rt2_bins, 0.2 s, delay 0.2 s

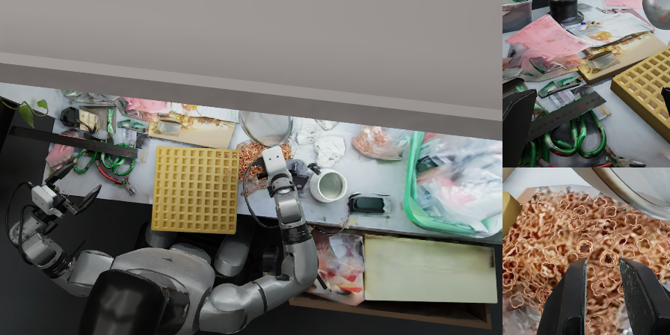R 341 -149 56, 48 36 -80, 58 -81 -1, 21. L 163 276 174, 88 -38 -27, -39 -92 4, 82. Camera 248 -124 1011, 6 2 -100, 29 -96 0

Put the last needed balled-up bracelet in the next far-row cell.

0 129 126 122 128 128 128 189 128 128 128 128 128 128 0
